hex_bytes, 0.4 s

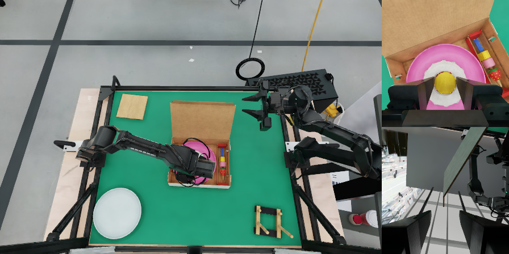R 199 741 417, -100 0 5, -5 16 -99, 39. L 8 904 262, 20 89 41, 90 -1 -43, 38. Camera 1012, -1 91 40, 100 1 0

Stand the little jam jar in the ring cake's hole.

80080080080080080080A7DC7FA843800800800A8F
